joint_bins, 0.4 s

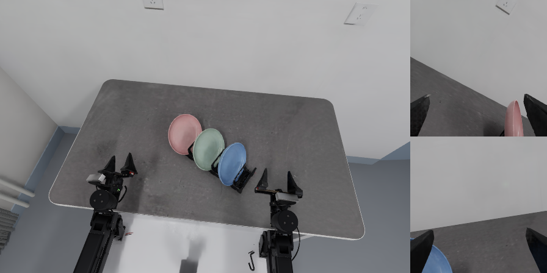R joints 2 0 2 9 1 10, 242 -300 221, 99 1 15, 3 -99 -17, 88. L joints 0 1 0 11 -3 -31, 245 300 206, 99 2 13, -5 -86 51, 88. Camera -93 -43 978, 52 3 -85, 10 -99 2

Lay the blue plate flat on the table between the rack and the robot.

146 149 140 122 141 146 255 128 128 128 128 128 128 255
